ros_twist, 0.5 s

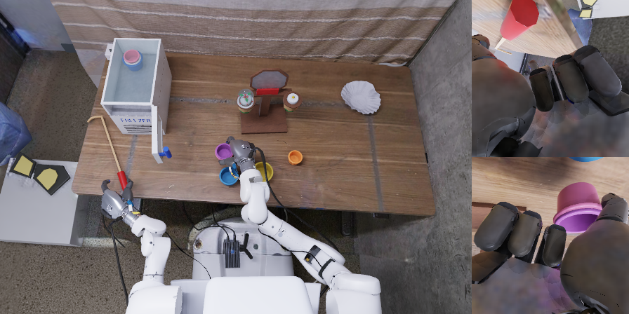R 519 82 92, 16 39 -91, -93 37 0, 69, tips -58 -125 234, -60 -208 235, -22 -142 136, 2 -144 130, 17 -149 127. L 405 497 51, 70 7 -71, -10 100 0, 63, tips -79 134 216, -80 209 217, -40 149 120, -16 154 117, 1 158 112. Camera 50 49 1221, 38 0 -93, 2 -100 1

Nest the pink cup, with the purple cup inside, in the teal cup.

right_twist: {linear: {x: -0.084, y: -0.024, z: 0.020}, angular: {x: 0.00, y: 0.00, z: 0.00}}
right_gripper: {position: 0.051}
right_thumb: {thumb_x: 0.000, thumb_y: 0.000, thumb_z: 0.000}
right_index: {index_x: 0.000, index_y: 0.000, index_z: 0.000}
right_middle: {middle_x: 0.000, middle_y: 0.000, middle_z: 0.000}
right_ring: {ring_x: 0.000, ring_y: 0.000, ring_z: 0.000}
right_little: {little_x: 0.000, little_y: 0.000, little_z: 0.000}
left_twist: {linear: {x: 0.000, y: 0.000, z: 0.000}, angular: {x: 0.00, y: 0.00, z: 0.00}}
left_gripper: {position: 0.062}
left_thumb: {thumb_x: 0.000, thumb_y: 0.000, thumb_z: 0.000}
left_index: {index_x: 0.000, index_y: 0.000, index_z: 0.000}
left_middle: {middle_x: 0.000, middle_y: 0.000, middle_z: 0.000}
left_ring: {ring_x: 0.000, ring_y: 0.000, ring_z: 0.000}
left_little: {little_x: 0.000, little_y: 0.000, little_z: 0.000}
